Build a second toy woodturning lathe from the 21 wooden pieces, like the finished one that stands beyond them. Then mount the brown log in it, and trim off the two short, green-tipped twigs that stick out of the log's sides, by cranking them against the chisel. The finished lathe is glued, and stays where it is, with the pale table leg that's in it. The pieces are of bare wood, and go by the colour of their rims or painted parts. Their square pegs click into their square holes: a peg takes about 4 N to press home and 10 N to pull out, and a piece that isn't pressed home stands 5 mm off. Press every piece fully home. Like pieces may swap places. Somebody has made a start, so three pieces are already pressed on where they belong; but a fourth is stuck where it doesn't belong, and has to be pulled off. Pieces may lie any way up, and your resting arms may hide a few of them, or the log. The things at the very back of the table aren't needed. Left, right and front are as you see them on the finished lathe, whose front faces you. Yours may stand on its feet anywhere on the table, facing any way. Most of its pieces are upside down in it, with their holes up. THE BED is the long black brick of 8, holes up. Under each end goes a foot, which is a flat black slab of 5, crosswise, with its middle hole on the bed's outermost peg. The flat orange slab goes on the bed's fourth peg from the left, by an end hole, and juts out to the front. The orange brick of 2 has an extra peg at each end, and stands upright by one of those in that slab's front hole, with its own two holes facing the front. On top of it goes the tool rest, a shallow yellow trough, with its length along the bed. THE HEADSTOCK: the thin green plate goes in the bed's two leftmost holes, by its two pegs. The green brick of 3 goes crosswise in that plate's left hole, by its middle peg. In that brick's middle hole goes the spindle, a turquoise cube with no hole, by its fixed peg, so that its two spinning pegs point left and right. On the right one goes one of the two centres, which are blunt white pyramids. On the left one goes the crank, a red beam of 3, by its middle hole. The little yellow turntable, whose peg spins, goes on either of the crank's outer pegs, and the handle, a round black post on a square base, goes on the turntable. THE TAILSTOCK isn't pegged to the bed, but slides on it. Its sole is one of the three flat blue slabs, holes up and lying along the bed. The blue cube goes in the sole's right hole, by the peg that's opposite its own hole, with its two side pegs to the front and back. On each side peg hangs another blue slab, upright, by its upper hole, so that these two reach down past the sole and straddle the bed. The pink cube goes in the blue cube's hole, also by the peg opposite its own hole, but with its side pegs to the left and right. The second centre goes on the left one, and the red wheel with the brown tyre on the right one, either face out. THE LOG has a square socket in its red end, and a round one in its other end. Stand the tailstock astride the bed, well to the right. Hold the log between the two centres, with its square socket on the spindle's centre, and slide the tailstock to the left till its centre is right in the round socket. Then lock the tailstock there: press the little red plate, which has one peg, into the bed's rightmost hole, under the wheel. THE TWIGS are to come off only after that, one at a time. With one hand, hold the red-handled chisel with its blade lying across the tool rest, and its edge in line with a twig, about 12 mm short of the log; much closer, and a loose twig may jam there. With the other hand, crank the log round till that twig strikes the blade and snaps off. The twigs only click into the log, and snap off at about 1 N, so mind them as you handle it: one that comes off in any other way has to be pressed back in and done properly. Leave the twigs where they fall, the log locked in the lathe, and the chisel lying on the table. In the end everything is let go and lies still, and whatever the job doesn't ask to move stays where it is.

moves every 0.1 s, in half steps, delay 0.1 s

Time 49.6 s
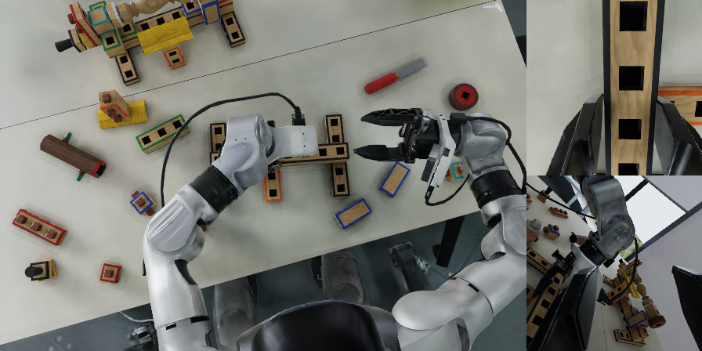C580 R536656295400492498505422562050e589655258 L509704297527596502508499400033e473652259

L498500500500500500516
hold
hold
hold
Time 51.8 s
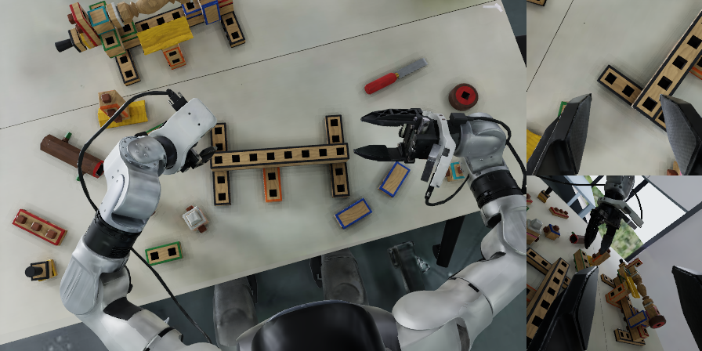C580 R536656295400492498505422562050e589655258 L476680302540579546570506429050e446650241

L440480510512456486500
L438482512511456488500
L436484511509456488500
L436488511509456490500
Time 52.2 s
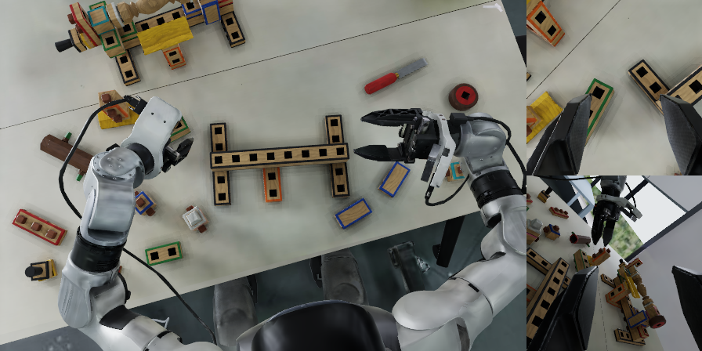C580 R536656295400492498505422562050e589655258 L464677304530574560587505451050e445654238

L436492509507456489500
L436496511504454491500
L434498511504454493500
L432506510501454494500
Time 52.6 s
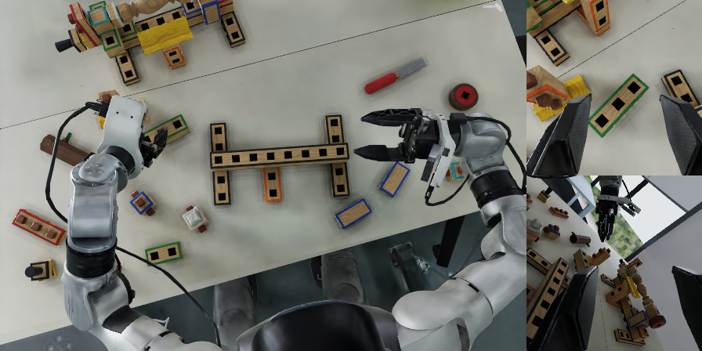C580 R536656295400492498505422562050e589655258 L454676307516570569597502476050e446657238

L428508509501454496500
L427514511500454498500
L434516511500458498500e505502505
L448512510500468498500e500496502
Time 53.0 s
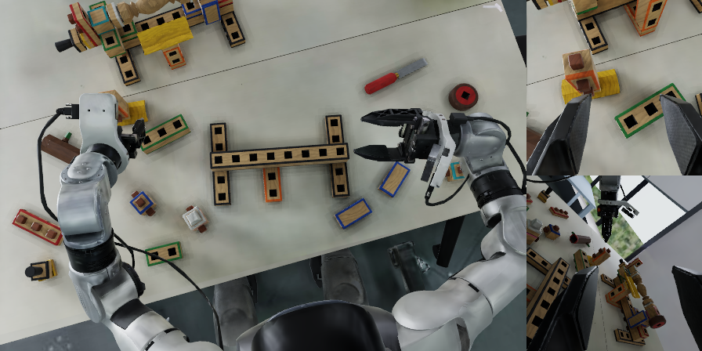C580 R536656295400492498505422562050e589655258 L441679309496570571600501505050e448659239

L472514512501482496500
L484520515500490500500
L490522514
L491520512500496500500
